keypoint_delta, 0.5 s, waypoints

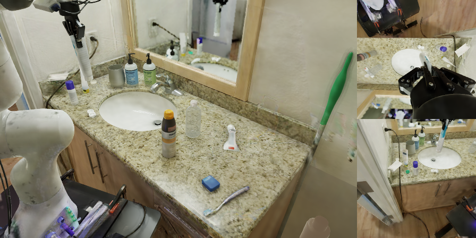R -399 322 1008, 4 100 1, -72 2 69, 11. Camera 650, 0 56 83, 100 0 0

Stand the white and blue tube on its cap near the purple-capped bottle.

R348484587487501511494500482
